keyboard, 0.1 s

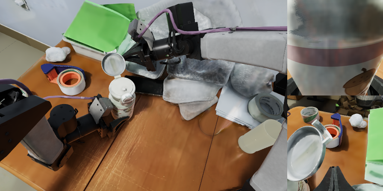R -13 394 389, -89 44 8, 9 0 100, 0. L -28 529 279, 82 13 56, 56 -1 -83, 75. Camera 564, 8 84 54, 100 -10 0

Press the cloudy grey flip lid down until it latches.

R> a2 r8 s4 L> d1 s1 x41
